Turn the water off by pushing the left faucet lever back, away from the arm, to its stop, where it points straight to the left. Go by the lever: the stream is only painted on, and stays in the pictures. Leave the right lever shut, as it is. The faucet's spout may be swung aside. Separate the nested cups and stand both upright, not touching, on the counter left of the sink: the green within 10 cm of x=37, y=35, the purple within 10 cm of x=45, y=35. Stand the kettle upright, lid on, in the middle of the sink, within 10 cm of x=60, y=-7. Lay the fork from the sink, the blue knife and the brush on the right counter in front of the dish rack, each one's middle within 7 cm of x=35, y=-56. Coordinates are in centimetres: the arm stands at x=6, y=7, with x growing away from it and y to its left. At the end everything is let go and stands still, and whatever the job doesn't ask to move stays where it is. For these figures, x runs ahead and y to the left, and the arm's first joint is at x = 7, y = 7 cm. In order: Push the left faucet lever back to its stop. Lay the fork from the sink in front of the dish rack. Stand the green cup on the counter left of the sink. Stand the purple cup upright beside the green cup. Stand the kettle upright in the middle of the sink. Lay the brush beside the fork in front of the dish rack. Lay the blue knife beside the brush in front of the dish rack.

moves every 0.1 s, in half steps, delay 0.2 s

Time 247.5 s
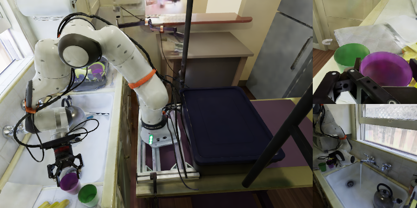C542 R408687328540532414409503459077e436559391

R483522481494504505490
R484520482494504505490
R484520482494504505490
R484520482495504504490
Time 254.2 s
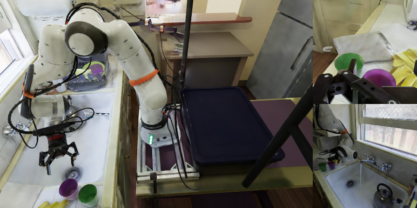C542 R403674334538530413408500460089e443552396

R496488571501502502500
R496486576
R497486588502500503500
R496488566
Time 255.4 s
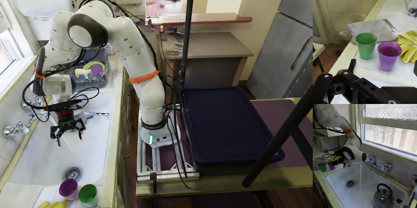C542 R402670367536537414408502462089e446549406

R471496570509502511494
R469498574511502511494
R465502585515502513495
R467502568513502513500
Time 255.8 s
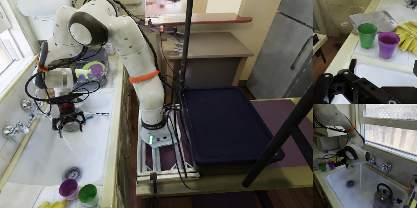C542 R399670378534542416407501463086e448548409

R462506572517502515500
R457510576519502515500
R453512587523504517500
R461510568518502514500
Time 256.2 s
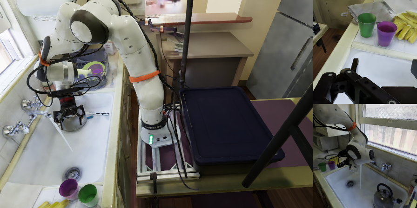C542 R396669388531549419406500465083e449547411

R458510570521504514493
R452512575525504516493
R445514585529506518494
R456508567522504516500
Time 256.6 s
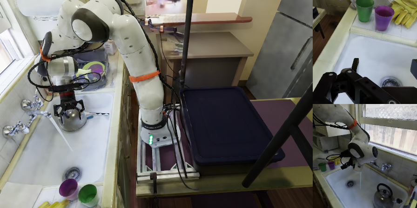C542 R391670399526559423406497466079e451546412

R455506570522506516495
R452510575525506516495
R446512587529506518500
R456508567523504513500
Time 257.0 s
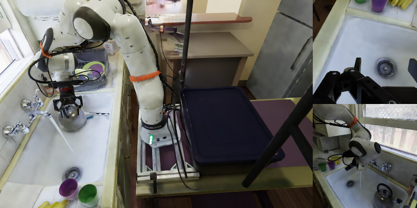C542 R386671409519569430405494468073e452545413

R455508570523504513500
R452510575525506513500
R444512588528506516500
R454510568523504513500
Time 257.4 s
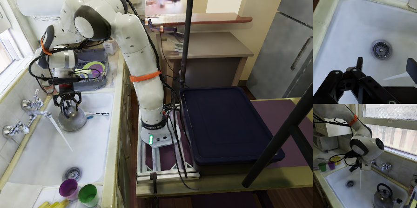C542 R380672419512577438405491470071e453545413

R452510569523504513493
R450514576525504513493
R443516587529506515494
R454516568521504511500
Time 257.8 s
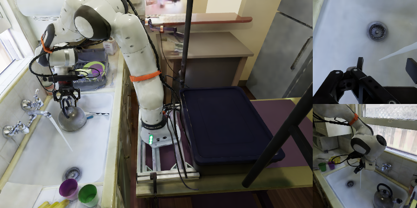C542 R375673429505584446405488472067e453545414

R451520571523504510500
R446524577524502512500
R438530590529504511500
R449530572522502509500
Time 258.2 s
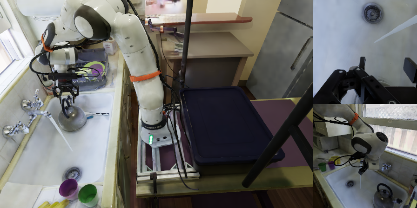C542 R369673439497590456405485474064e453545414

R446534574523500507500
R440538579525500509500
R433540590527500509500
R444536571523500507500
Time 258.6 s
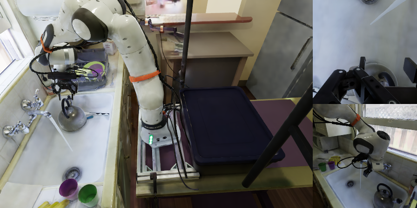C542 R363674448492593465405482476064e450547414

R442540572522500506500
R436542574523500507500
R428546583525500509500
R438542567520500507500
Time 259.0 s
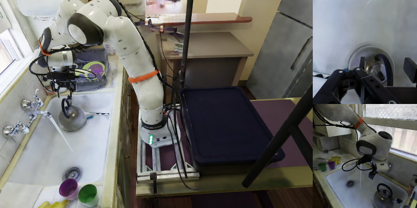C542 R357677458487596475405481476064e446550414

R439550562518500507500
R440552556518500507500
R440554553516500508500
R443552547513500507500
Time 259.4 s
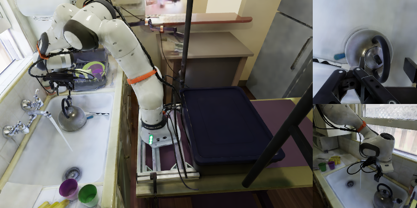C542 R351680467485598485405481476064e440554414

R448548537510500507500
R455546527508498507500
R460544520505498506500
R465544514504498505500
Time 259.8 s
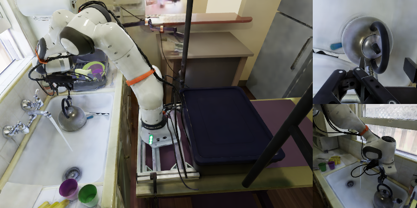C542 R346685472483598492405481476064e436558414

R467542513502496506500
R469542512502496506500
R470542510502496506500
R470540510502496506500
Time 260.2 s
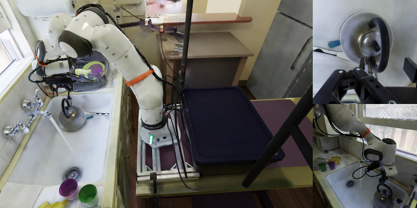C542 R344688474483598493405481476064e433561415

R473534508502496506500
R475528507501496504500
R476524505501494504500
R476522505501494504500
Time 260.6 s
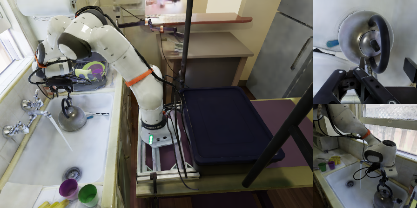C542 R343690474482598494405481476064e432563415

R479522506501496504500
R481524505501496504500
R481524505501496504500
R481524505501496504500
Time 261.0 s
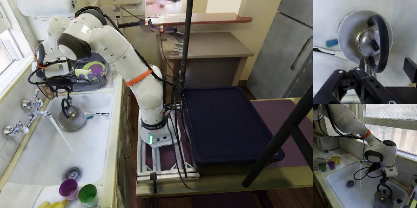C542 R343690474482598494405481476064e431563415

R481524505501496504500
R481524505501496504500
R484522505
R488516504
R492508503
R496500501
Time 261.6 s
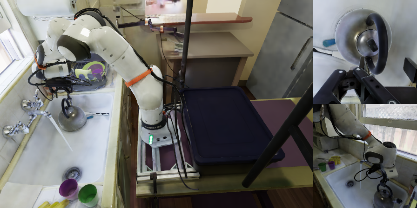C542 R341693475481598494405480475064e430565416

R499494498
R502494499
R503494498
R505496496
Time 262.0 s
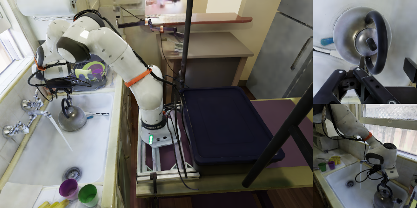C542 R340694475481598494406480474064e429566416

R505496496
R505496496
R505496496
R505496496
R505496496
R502516496
R498532494
R496542495
R494544499
R494542502
R491536505
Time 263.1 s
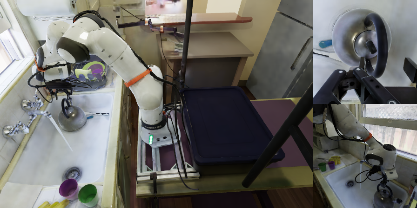C542 R340697474480598493406479475064e428567416

R489530506
R489526506
R489522506
R491522505
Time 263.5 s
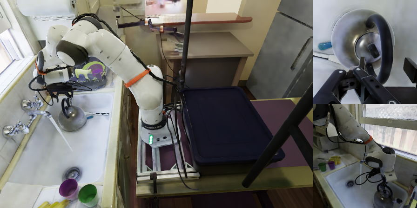C542 R340701474481598494405480475064e426570417

R491522505
R491520505
R491516505
R494512505
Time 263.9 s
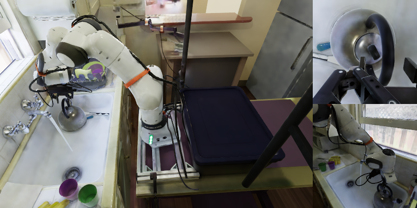C542 R339704474481598494405480475064e425572417

R494508505
R495506504
R495504504500498500460
R495506504500498500460
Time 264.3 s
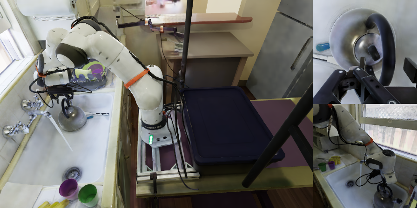C542 R339705474481598494405480475064e425572417

R495506504500500500460
R497506502500500500460
R497506502500500500460
R497506502500500500467
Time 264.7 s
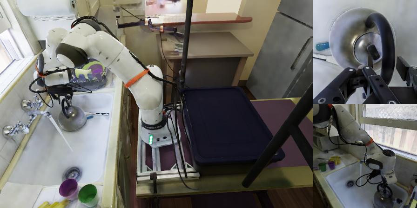C542 R338705474480598494406479474038e425573418

R497506502500500500477
R500508503502500499482
R500506503502500499482
R500506503502500499482
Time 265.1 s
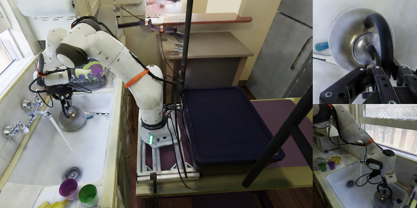C542 R338704474480598494406479474019e425572417

R500506503
R500506503
R500506503
R500506503
R500506503
R500506503
R500506503
R500506503
R500506503
R501506502
R501506502
R501506502
R501506502
R501506502
R501506502
R501506502
R501506502
R501496502
R501486502
R501460502
R501436502
R504408499
R505384494500498500490
R520388460497488500490
R536400429496480501490
R549420422496480501490
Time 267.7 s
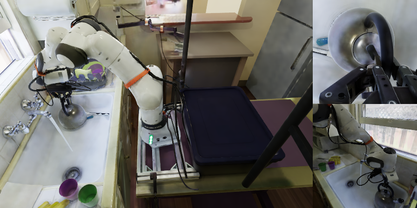C542 R337700476481598496406480473019e425571416

R565438410496474501490
R569448406496470501490
R565450417497472502490
R566450412498470504490
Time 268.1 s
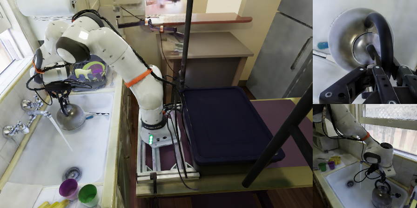C542 R341695467482598493409481464019e430565413

R566450409499468506490
R560448414499470506490
R562448410499468506490
R562448407499468506490
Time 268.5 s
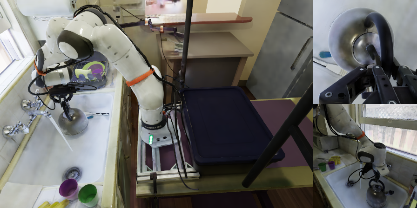C542 R348696457484598490414481452019e434560411

R559448417498470507490
R561454413498470507490
R563460411499468508490
R552460430499476508490
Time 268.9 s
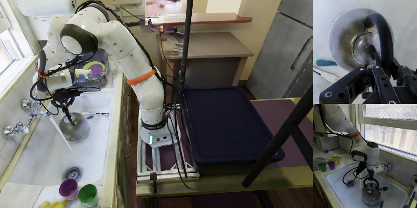C542 R355697446485598487422481440019e438555409

R540474447498482507490
R526484462498490507490
R515492476498494507490
R508500484499496508490
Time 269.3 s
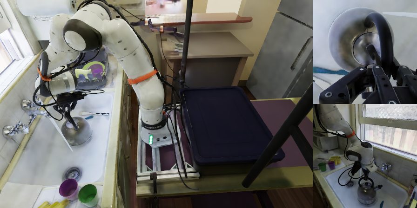C542 R361698437487598486429481432019e441552408

R503506490498498507490
R501508494498498507490
R498498497498500507490
R493490498498500507490
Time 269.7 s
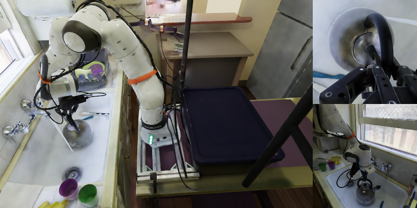C542 R363703435487598485431480431019e440554408

R488484497499500508490
R484482495499500508490
R485482494499498508490
R488486494498498507490
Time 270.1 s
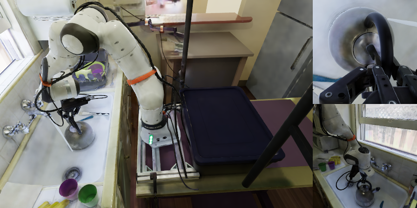C542 R365707436487598486431481431019e438556408

R491490495498498507490
R491492495
R492496493
R494494492
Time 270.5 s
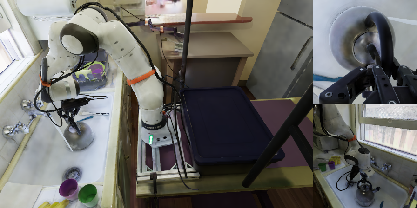C542 R364707436486598485431480431019e437556409

R495494491
R495494491
R495494491
R495494491
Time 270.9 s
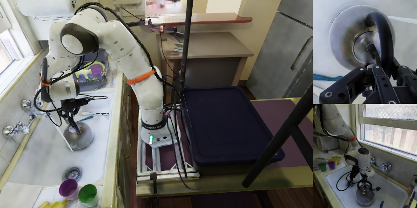C542 R363707436485598485431479431019e437556409

R495494491
R497494490
R498494491
R500494493
R501494494
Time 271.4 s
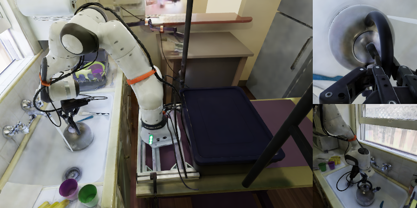C542 R363707436484598485432478430019e437556409

R502494496
R502494496
R502494496
R502494496
R502494496
R502494496
R502494496
R502494496
R502494496
R502494499
R503494500
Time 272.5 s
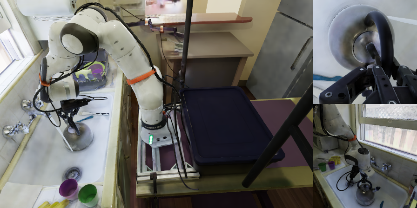C542 R363707435484598485432478430019e437556409

R502494503
R502494503
R502494503499502498532
R502494503499502498532
R502494503499502498531
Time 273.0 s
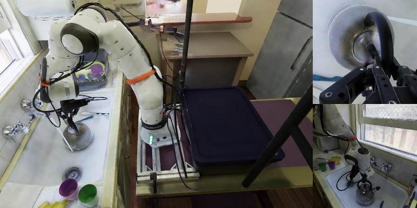C542 R362707435484597485432478430019e437556409

R504496502499502498523
R507500502500502497514
R507502502500502497505
R507502502
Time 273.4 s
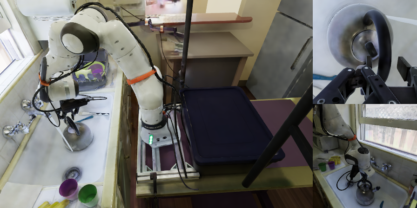C542 R362706435483597485432477430048e438556409

R507502502
R507502502
R507502502
R507502502
R507502502
R507502502
R510490503
